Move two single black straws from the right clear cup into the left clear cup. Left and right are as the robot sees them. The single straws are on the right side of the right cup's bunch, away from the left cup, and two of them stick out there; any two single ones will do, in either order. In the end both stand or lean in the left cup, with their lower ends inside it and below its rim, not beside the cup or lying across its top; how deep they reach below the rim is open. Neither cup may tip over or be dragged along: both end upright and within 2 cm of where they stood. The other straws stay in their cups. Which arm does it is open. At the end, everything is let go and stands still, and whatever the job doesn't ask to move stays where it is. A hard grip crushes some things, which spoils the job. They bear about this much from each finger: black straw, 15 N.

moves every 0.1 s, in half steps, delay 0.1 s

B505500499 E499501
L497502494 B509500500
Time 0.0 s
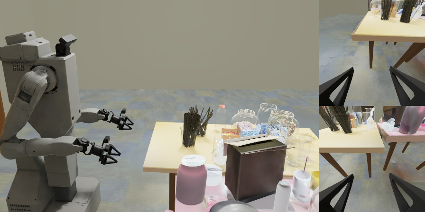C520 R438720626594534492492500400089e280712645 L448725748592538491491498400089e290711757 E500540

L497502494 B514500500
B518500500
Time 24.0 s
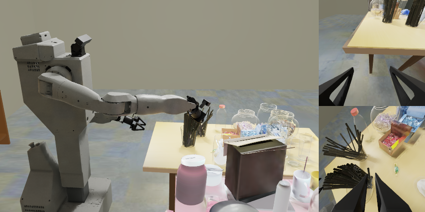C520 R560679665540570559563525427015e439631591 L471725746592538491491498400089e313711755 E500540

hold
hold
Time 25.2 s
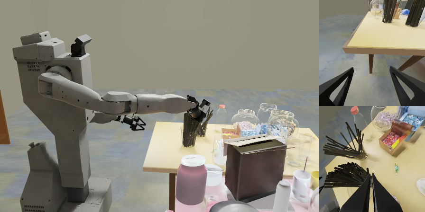C520 R560677664538571558563526427005e439630591 L471725746592538491491498400089e313711755 E500540

R534388497
R536386499
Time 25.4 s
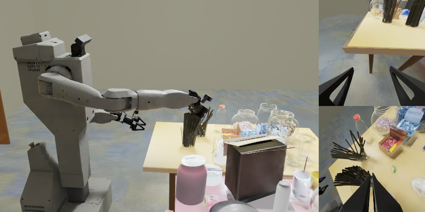C520 R563668663538571559563526427005e440626592 L471725746592538491491498400089e313711755 E500540

R534392499
R532392501
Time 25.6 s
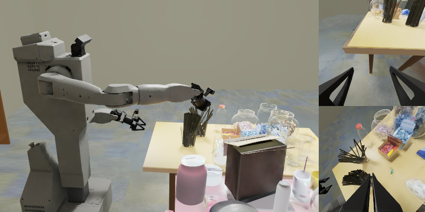C520 R566658663539571559563526427005e442621595 L471725746592538491491498400089e313711755 E500540

R522386502498506496500
R516378501495514492500
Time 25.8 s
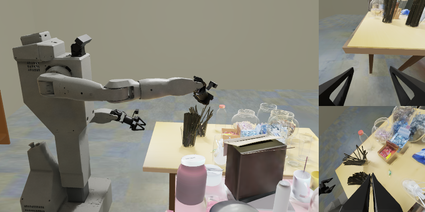C520 R569648662539571558563525426005e444616598 L471725746592538491491498400089e313711755 E500540

R507368509497516490500
R503368512497516490500
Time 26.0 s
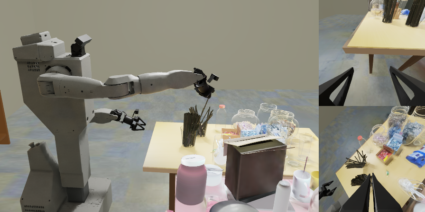C520 R570637663544571554559522422005e444611599 L471725746592538491491498400089e313711755 E500540

R497408532493520489500
R493438555491524485500
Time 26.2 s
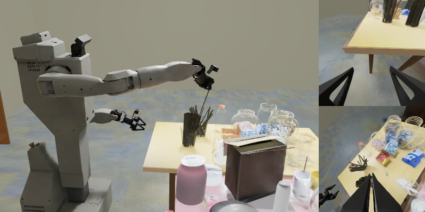C520 R571626664551570550554519418005e444606598 L471725746592538491491498400089e313711755 E500540

R488466561495518488500
R488502563495514494500
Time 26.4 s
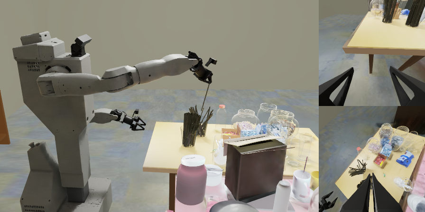C520 R571618668559569543548513413005e443603598 L471725746592538491491498400089e313711755 E500540

R489520559496512496500e505488514
R491514557497510494500e503478514
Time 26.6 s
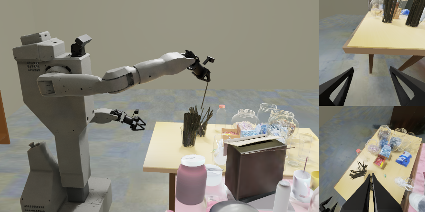C520 R570620673562568538543511410005e444604599 L471725746592538491491498400089e313711755 E500540

R492496545495508494500
R497470538501508492500
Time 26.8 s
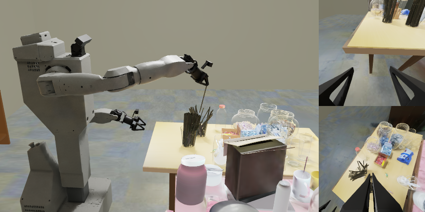C520 R569625678564569534540509409005e444603601 L471725746592538491491498400089e313711755 E500540

R496480526502504496500
R495496516500504498500
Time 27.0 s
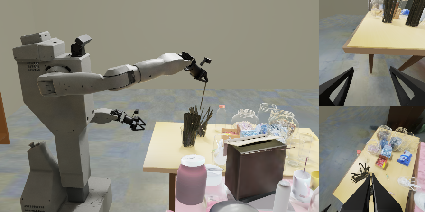C520 R568621682566567533538508408005e445602602 L471725746592538491491498400089e313711755 E500540

R497500514498504498500e501488506
R497500516500504498500e501488506
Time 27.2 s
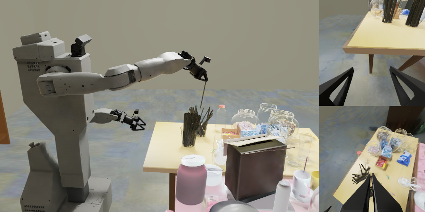C520 R569621683568567531536507407005e445602603 L471725746592538491491498400089e313711755 E500540

R497496516500504498500
R496488522500504496500
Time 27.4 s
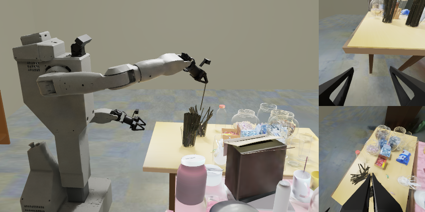C520 R569623682568567529534506406005e445602603 L471725746592538491491498400089e313711755 E500540

R496490524
R498494518
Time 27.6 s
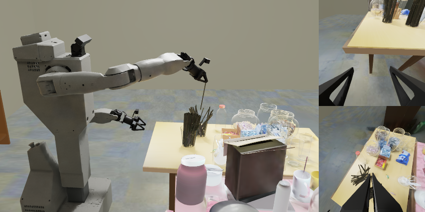C520 R568622684569566528533505406005e445601604 L471725746592538491491498400089e313711755 E500540

R499494508
R500494502
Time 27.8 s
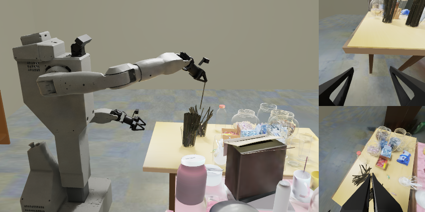C520 R568623686569566528534505406005e446601605 L471725746592538491491498400089e313711755 E500540

R500494500
R500494500
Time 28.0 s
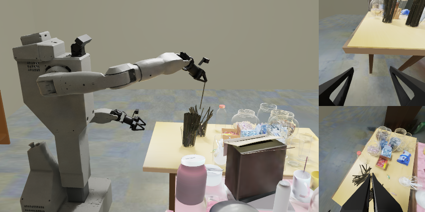C520 R568622686569566528534505406005e446601605 L471725746592538491491498400089e313711755 E500540

R500492498
R500494500
hold
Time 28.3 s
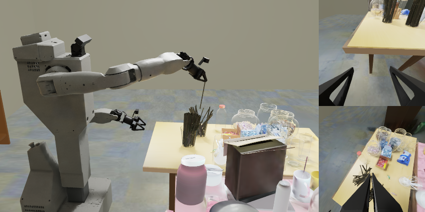C520 R568622687569566529534505406005e446601605 L471725746592538491491498400089e313711755 E500540

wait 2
R512500523500502498500
R522504546502504496500
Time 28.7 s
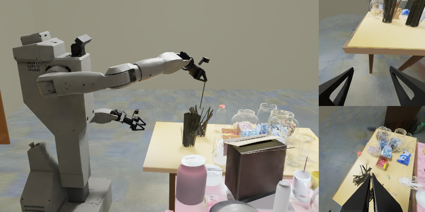C520 R568622687570566528533505406005e446601606 L471725746592538491491498400089e313711755 E500540

R525520572
R521534578500500498500
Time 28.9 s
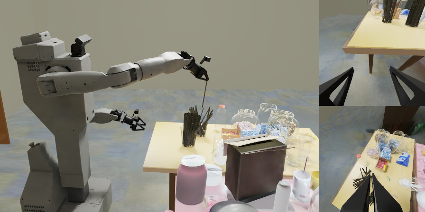C520 R572620689572564527531506405005e447601609 L471725745592538491491498400089e313711755 E500540

R514540561
R503560534
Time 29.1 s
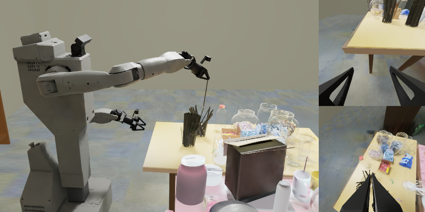C520 R573622697572563527531506405005e449602615 L471725745592538491491498400089e313711755 E500540

R497574512
R499570492e501550488
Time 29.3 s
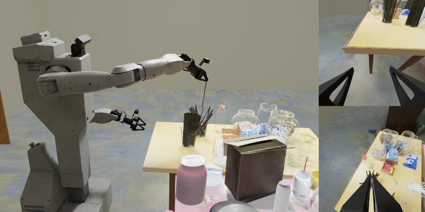C520 R573627703572563528533505406005e450605619 L471725746592538491491498400089e313711755 E500540

R495578490e499558486
R493586495
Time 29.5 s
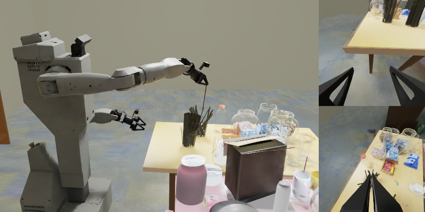C520 R573633702572563528532505405005e450609618 L471725746592538491491498400089e313711755 E500540

R492578497
R490576501
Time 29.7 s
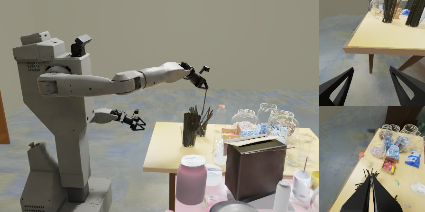C520 R573640701572563527531506405005e450613617 L471725746592538491491498400089e313711755 E500540

R492576501
R494568499e495550494
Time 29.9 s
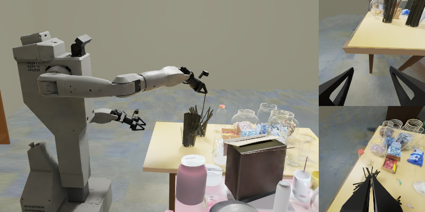C520 R572647701572563527531505405005e450617616 L471725746592538491491498400089e313711755 E500540

R492574497e495556494
R490580499
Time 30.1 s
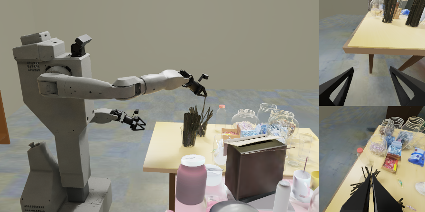C520 R572652701573563527531505405005e450621616 L471725746592538491491498400089e313711755 E500540

R492568499
R494554499
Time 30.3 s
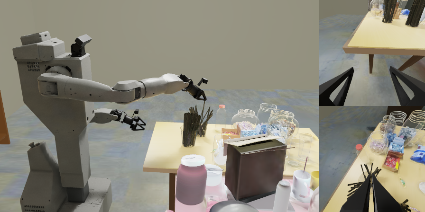C520 R571659701572564527531505405005e450625616 L471725746592538491491498400089e313711755 E500540

R496542498
R496536500e496532498
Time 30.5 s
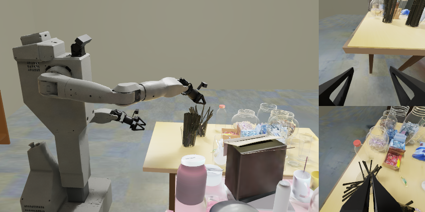C520 R571664701572564526530505405005e449627616 L471725746592538491491498400089e313711755 E500540

R494532503e496532500
R494534501
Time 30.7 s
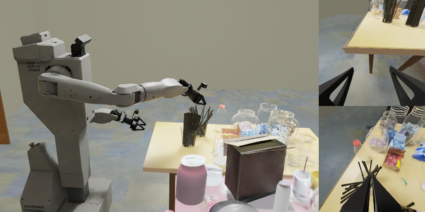C520 R571665701573563526530505405005e449629616 L471725746592538491491498400089e313711755 E500540

R492536499
R496526498
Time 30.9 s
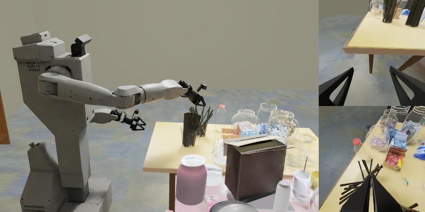C520 R570668701572564527531505405005e449631616 L471725746592538491491498400089e313711755 E500540

R498520500
R498520500
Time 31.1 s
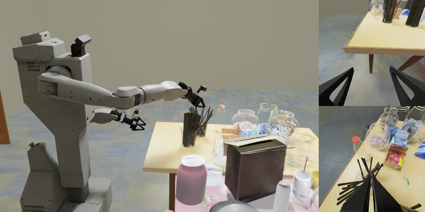C520 R570669701572564527530505405005e449632616 L471725746592538491491498400089e313711755 E500540

R496522500
R496518500
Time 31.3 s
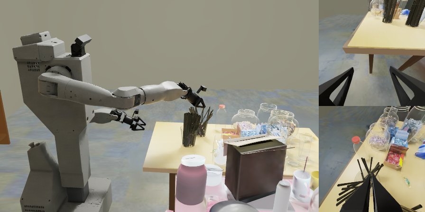C520 R570670701573563527530505405005e449632616 L471725746592538491491498400089e313711755 E500540

R496512502
R498506500
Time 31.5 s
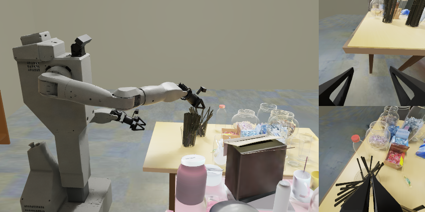C520 R570672701572564527531505405005e449633616 L471725746592538491491498400089e313711755 E500540

R498506502
R498504500
R498506500
R500506500
R500504500
